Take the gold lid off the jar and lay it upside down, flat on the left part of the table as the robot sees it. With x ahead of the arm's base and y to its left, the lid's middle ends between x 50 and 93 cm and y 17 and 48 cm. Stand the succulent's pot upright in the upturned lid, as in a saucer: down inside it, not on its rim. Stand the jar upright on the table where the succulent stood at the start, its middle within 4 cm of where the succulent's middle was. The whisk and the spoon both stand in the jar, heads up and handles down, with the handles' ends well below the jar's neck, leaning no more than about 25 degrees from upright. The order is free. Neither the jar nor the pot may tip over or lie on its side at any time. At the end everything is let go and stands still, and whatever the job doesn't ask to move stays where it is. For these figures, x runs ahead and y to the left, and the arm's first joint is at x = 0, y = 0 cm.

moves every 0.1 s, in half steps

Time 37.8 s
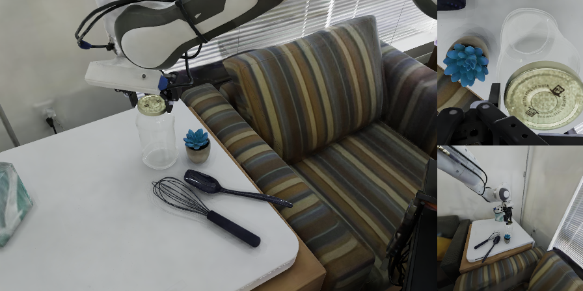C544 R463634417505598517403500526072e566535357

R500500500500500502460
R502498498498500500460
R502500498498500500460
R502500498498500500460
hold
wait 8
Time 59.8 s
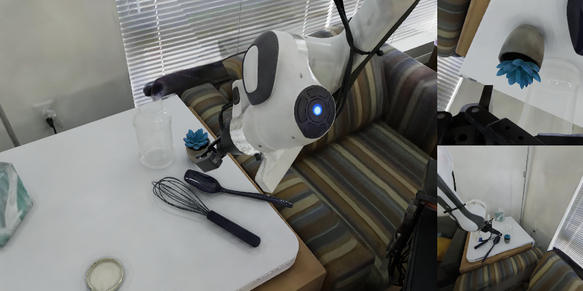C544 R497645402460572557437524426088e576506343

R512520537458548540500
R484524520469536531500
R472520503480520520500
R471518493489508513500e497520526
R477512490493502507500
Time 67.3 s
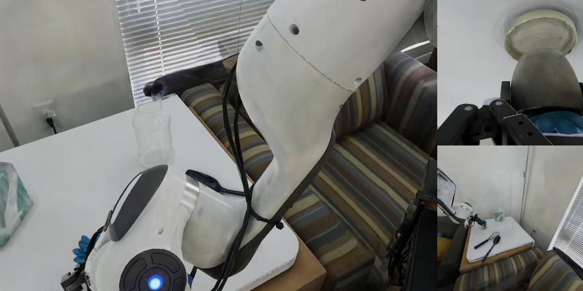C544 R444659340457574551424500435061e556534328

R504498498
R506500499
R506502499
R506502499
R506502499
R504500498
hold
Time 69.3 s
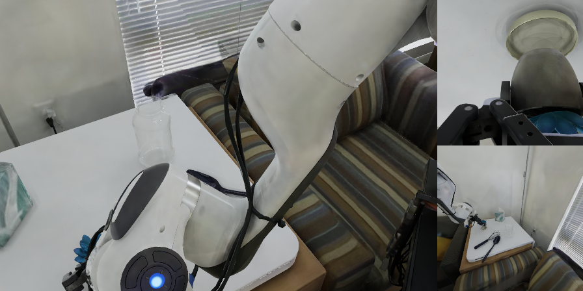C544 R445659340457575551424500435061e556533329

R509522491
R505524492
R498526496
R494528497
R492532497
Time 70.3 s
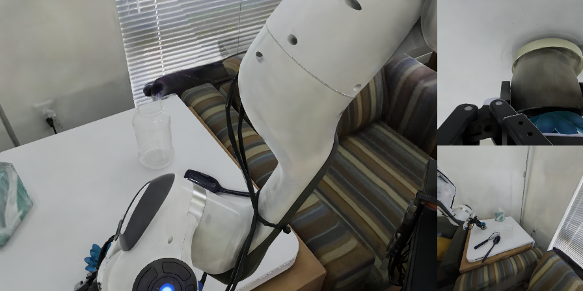C544 R448664339459576550424502435061e556535329

R480510500501500506490
R480510500501500506490
R482510500
R486510499
R490506499
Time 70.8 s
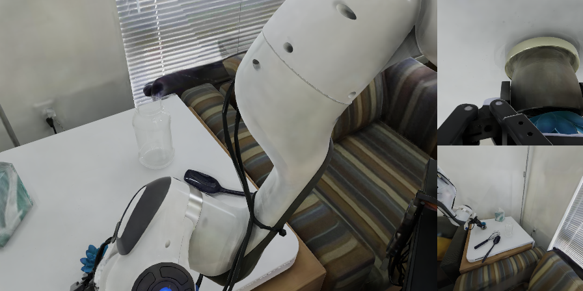C544 R446665339457575551424500435061e555536328

R496504500
R502504500
R504504500
R506504501
R506504501
R506504501
R506504501
R506504501
R506504501
R506504501
R506504501500500498528
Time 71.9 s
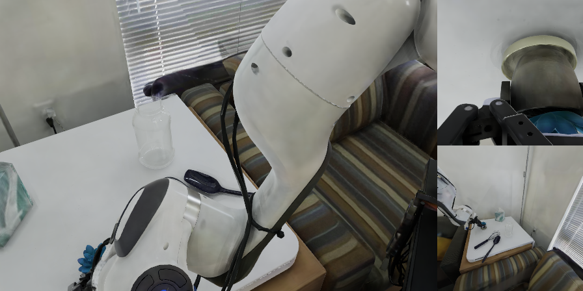C544 R445665339456574551424500435061e555537328

R506504501500500498528
R506504501500500498528
R504500500500500500521
R507470489498504500512
R512446479498506500500
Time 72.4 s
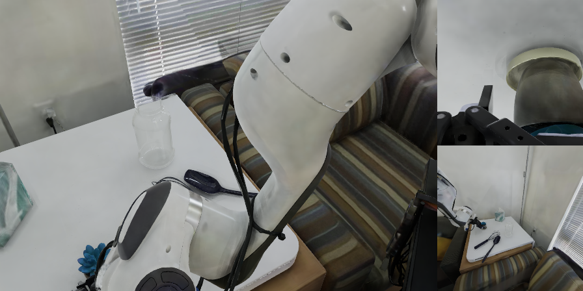C544 R446667339457575551424500435088e555537328

R530406461496512500500
R548372447494516497500
R560352464496520496500
R567344489497520494500
R566356543499520492500
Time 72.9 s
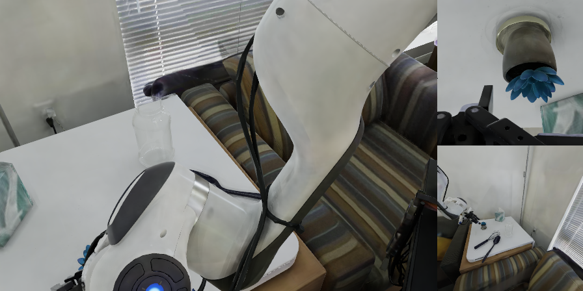C544 R449648332461577550418495443088e560523327

R563372589499518490500
R559384629497520490500
R555392646495520487500
R551398650495520489500
R546404643493518489500
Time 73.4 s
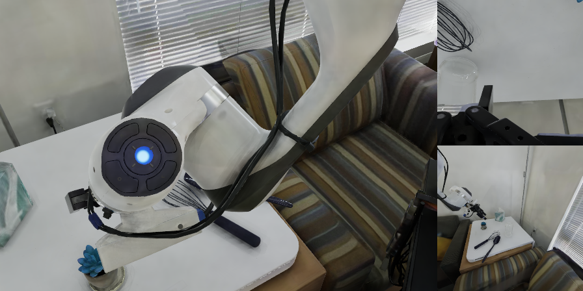C544 R456628358470579554410497456088e570510335

R544418643493516491500
R542432643493516491500
R543454647493516491500
R539470651493516491500
R531484646495516491500e510510539
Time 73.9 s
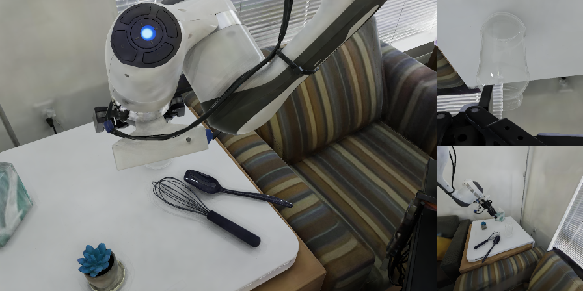C544 R463619389480581555405498469088e576506344

R522492641495514493500e500520536
R508514615497510494500
R495532592496506496500
R486546561496502496500
R480550540
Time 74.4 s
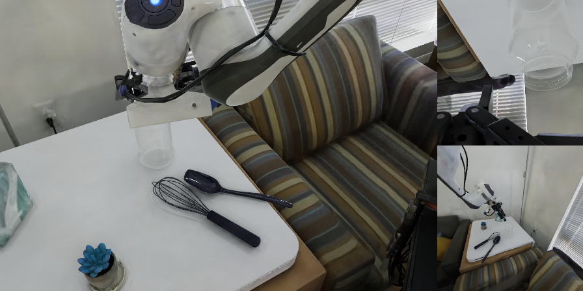C544 R467622410486582555403499476088e576510350

R480534522
R481516510
R483502504
R486494503
R490492503
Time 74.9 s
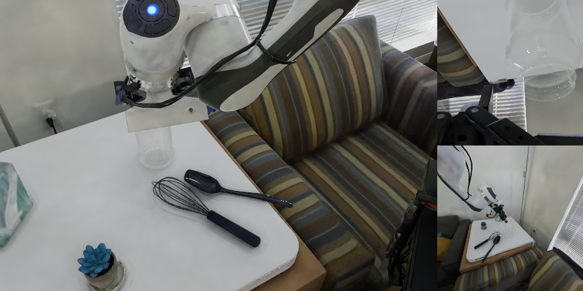C544 R465626412486582555403499475088e574514351

R492496499
R496500498
R498504498
R500504496
hold
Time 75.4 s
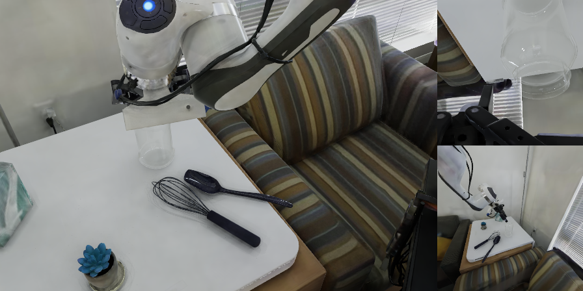C544 R464626412485583554403500474088e573515352

hold
R504498500
R504498502
R502498502
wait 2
R495510508
R490524517
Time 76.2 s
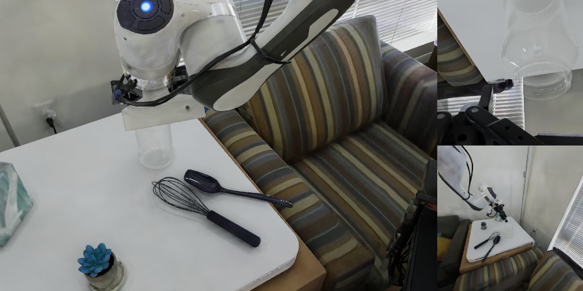C544 R464626412486583554403500475088e573516352

R485538525
R485550533
R484550535
R486544535
R485528527
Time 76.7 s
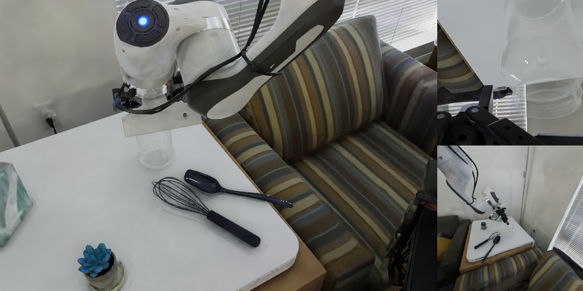C544 R463633416488584554403501476088e570521354

R486514519
R489504513
R491500509
R493500507502498502460
R493502507502498502460
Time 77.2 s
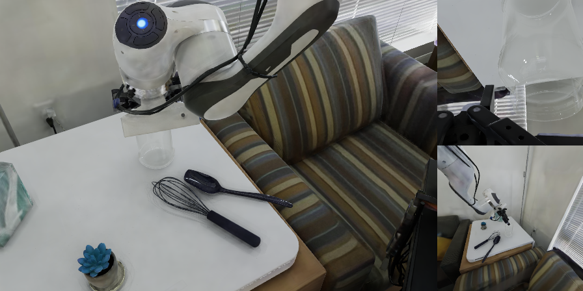C544 R462634417488583554403501476082e570523355

R495504506502498502460
R496504504502498502460
R498502500502498500460
R500500500502498500460
R500500500502500500460
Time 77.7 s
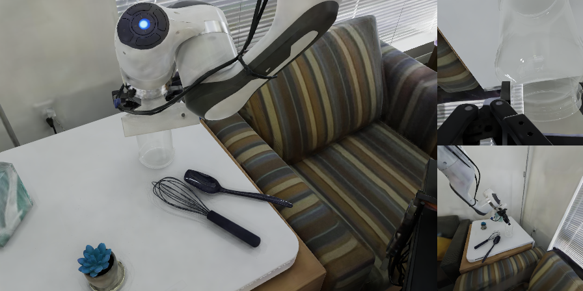C544 R462635418486583554403500475061e570524355

R500500500500500500460
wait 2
R502476500
R502452498
R516428502
R530406505500504500490
R575412512498508500490
R619430514496512498490
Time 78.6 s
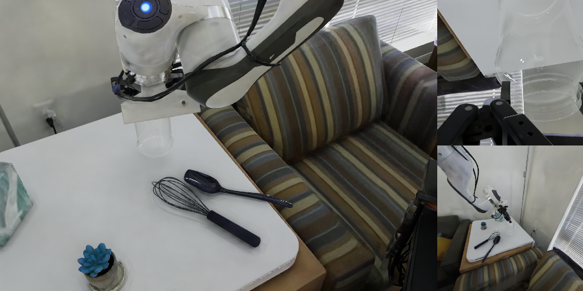C544 R463627421486582556403499476061e572520355

R644458511496514496490
R648476507496516498490
R617498498498512500490
R582512488498508502490
R550514483498506502490
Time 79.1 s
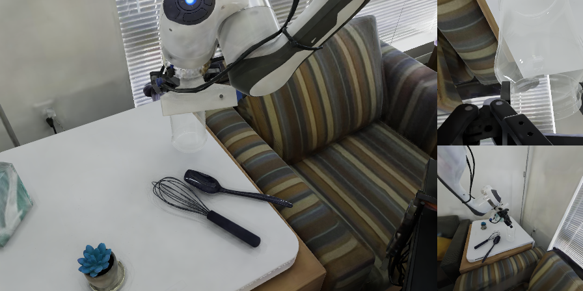C544 R482629424491583555402502482061e579511355

R528510483
R516504486
R509504491
R507506495
R507506495
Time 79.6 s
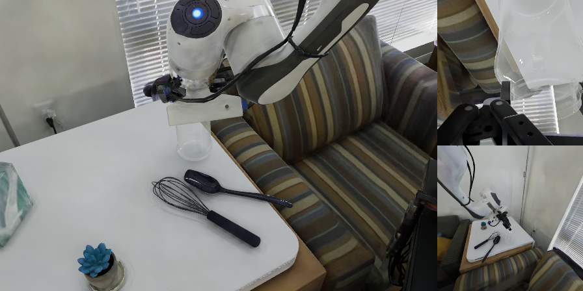C544 R484634423492583554402502482061e578512356

R504502496
R502498496
R502500496
R503504494
R503504494
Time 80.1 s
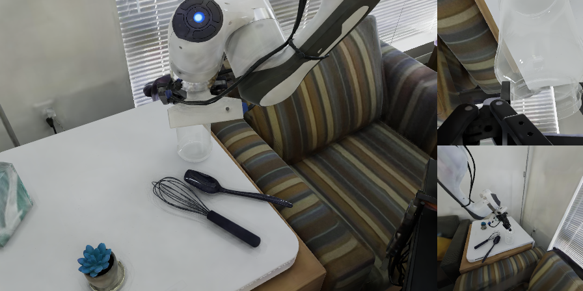C544 R484634423491583555402501482061e578512356

R503504494
R505504494
R505504494
R505504494
R505504494
